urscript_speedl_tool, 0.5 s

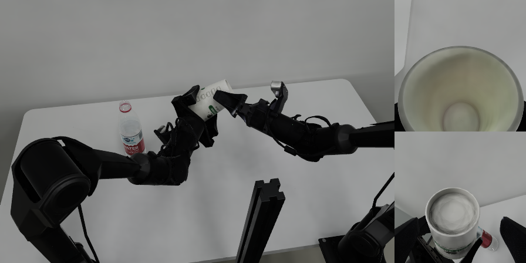R 71 555 562, -81 0 59, 37 78 51, 99. L 14 571 568, 34 5 94, -51 -83 23, 75. Camera 834, 0 77 64, 100 0 0

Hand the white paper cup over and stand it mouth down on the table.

speedl(in_tool([0.000, 0.000, 0.018, -0.01, 0.00, 0.00]), a=5) # right
rq_move(1) # right
speedl(in_tool([0.000, 0.000, 0.000, 0.00, 0.00, 0.00]), a=5) # left
rq_move(66) # left
